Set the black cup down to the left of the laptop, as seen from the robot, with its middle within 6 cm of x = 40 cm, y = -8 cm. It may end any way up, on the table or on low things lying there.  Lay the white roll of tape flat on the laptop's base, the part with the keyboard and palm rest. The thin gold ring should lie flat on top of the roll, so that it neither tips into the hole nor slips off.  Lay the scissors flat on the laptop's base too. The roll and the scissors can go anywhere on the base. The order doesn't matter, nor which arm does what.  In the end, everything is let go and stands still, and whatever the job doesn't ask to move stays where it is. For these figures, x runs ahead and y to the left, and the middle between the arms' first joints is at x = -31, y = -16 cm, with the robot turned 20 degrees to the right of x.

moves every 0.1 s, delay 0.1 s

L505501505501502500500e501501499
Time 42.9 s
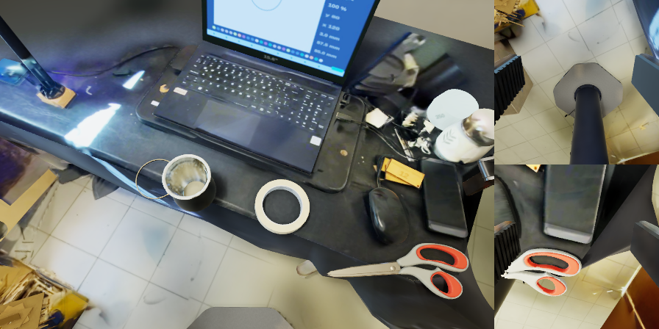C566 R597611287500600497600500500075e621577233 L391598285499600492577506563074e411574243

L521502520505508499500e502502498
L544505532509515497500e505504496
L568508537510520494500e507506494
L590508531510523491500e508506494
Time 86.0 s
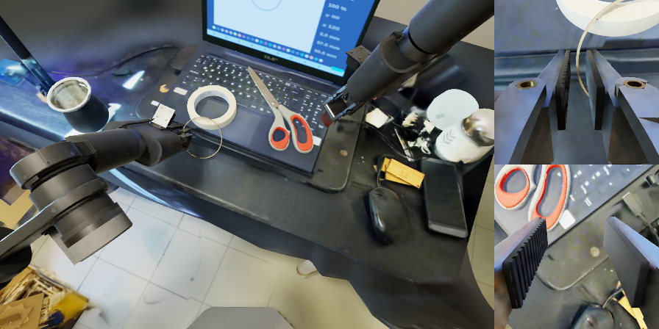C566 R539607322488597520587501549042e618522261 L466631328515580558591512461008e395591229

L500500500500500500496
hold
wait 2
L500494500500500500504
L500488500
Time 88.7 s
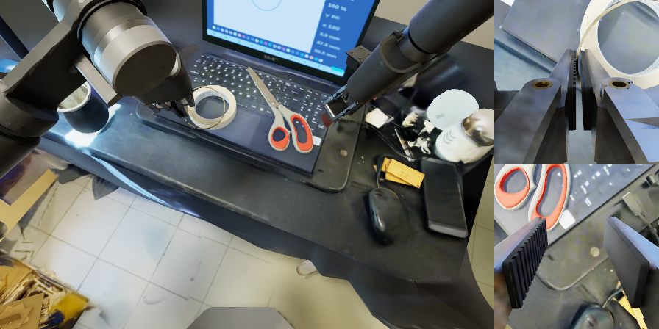C566 R539607322488597520587501549042e618522261 L468620333501595530598493517003e414566251

L504499503494491497500e497476516
L500497506495492499500
L499498504497494499500
L503498502497495498500
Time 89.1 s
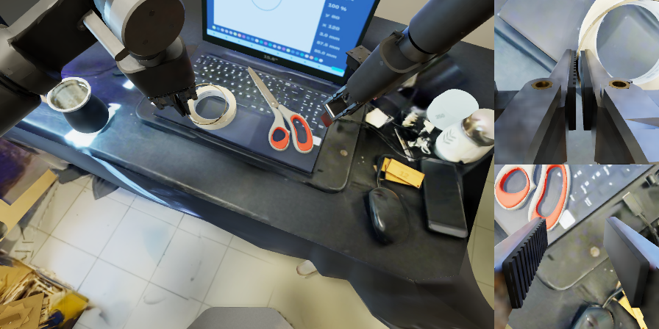C566 R539607322488597520587501549042e618522261 L468620333501597523596493528003e416558255

L503500502496495499500e497480511
L502500502496495499500e495477513
L497498505498495500500
L498498504498495500500
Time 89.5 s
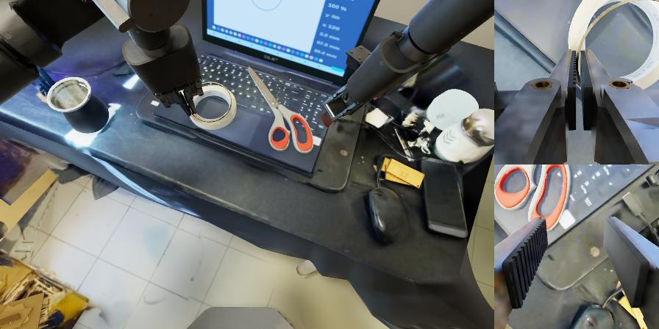C566 R539607322488597520587501549042e618522261 L471620334502598517593492535003e417551259

L501499501497496499500
L503499502497495499500e500482507
L502500502497495499500e499481508
L497499504498496500500
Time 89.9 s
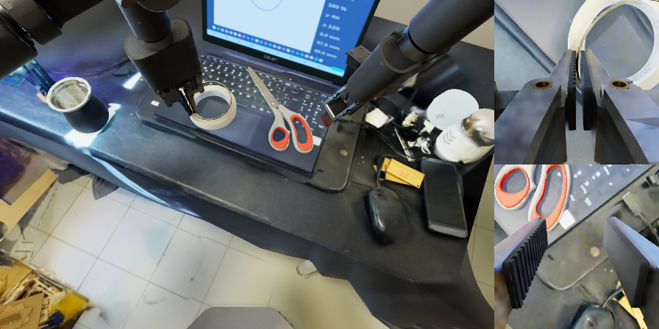C566 R539607322488597520587501549042e618522261 L471620334503599513590492544003e418545261

L500499504498496499500
L502500501497495499500
L502499501497495499500
L503499502497496499500e506481504
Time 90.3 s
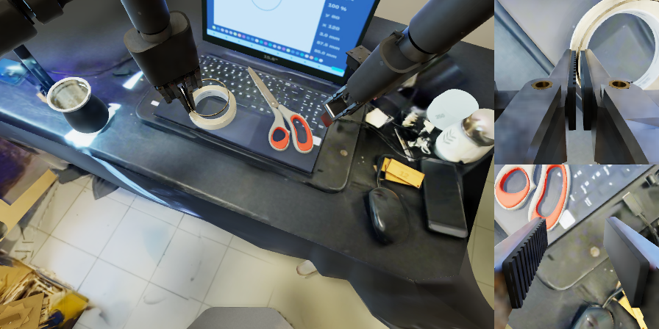C566 R539607322488597520587501549042e618522261 L471621335503600509586493550003e420540262

L502499501e501487504
L498497502
hold
hold
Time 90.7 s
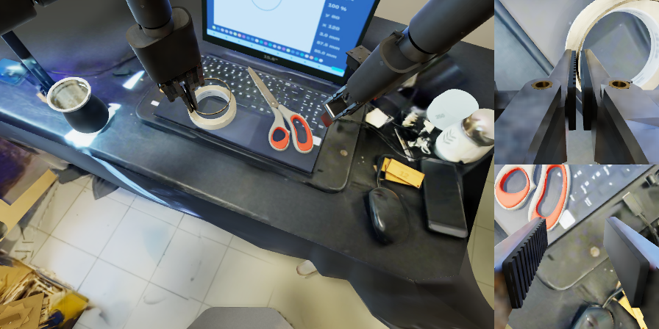C566 R539607322488597520587501549042e618522261 L472620336504600507585493553003e422535263

hold
L499505500
L499509500
L499509500
L499507499
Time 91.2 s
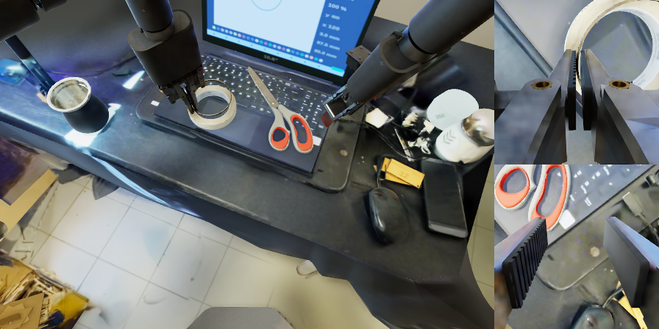C566 R539607322488597520587501549042e618522261 L472622336504600507585493553003e422536263

L500505499
L500505500
L500504500
L500503500e496501501
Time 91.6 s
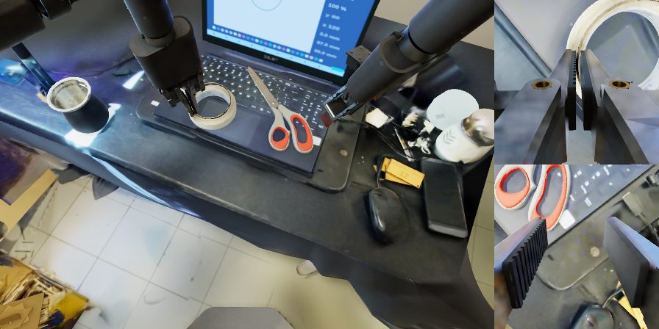C566 R539607322488597520587501549042e618522261 L471624336504600507584493553003e422536263

L500502500500500500514
L498500500501500500514e496502501
L499500500500500500511
hold
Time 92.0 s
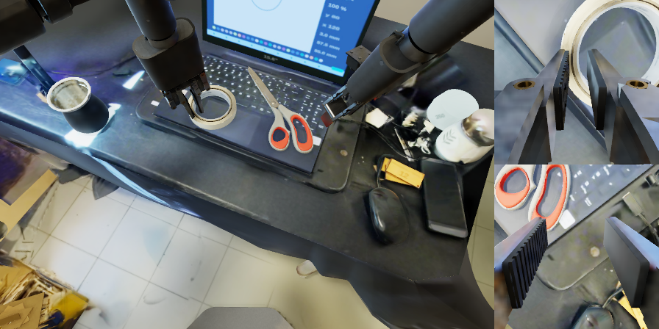C566 R539607322488597520587501549042e618522261 L472625336504600507585492553014e422536263

hold
hold
hold
L500494500
L501488500
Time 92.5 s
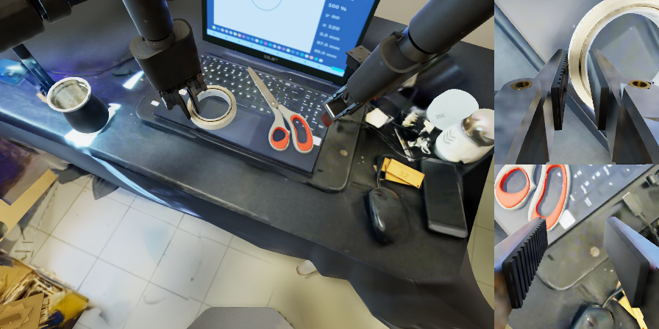C566 R539607322488597520587501549042e618522261 L471625336504600507585493553015e422536263

L500486501
L500486501
L500491500
L500497500
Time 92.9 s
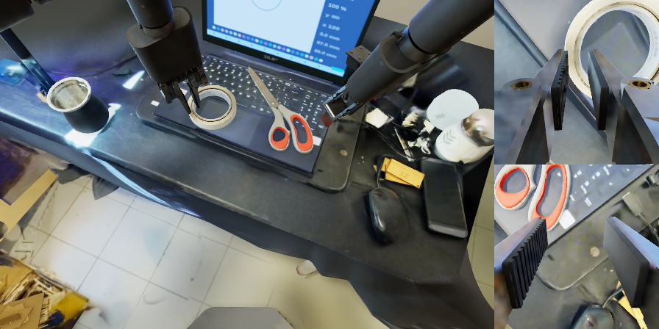C566 R539607322488597520587501549042e618522261 L472620336504600507585493552015e421534264

hold
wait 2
L500499499e497503500
L499496496e492506501
L499493492e485510501
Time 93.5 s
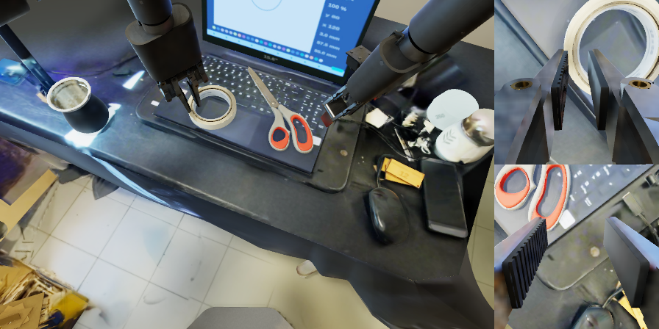C566 R539607322488597520587501549042e618522261 L472619335504600507585493552015e421534264

L496490488500500499500e480514501
L494488484e476517500
L491488481e475518499
L488487478e474517498
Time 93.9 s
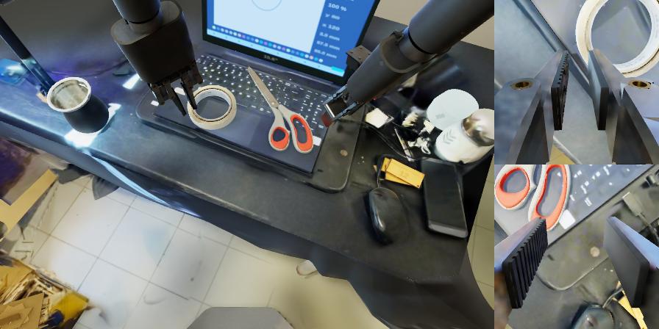C566 R539607322488597520587501549042e618522261 L471614330505600507584492553015e414539264

L486488476e474517497
L485489477e476515497
L485491480e479512497
L487493484501500501500e484509497
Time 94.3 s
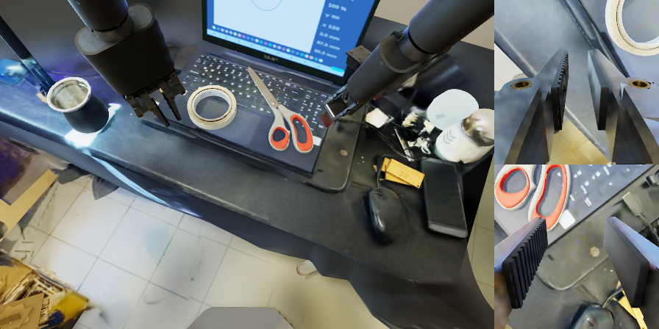C566 R539607322488597520587501549042e618522261 L466608320505600507584492553015e403546263

L492496490e491506498
L497499497e497502499
hold
hold
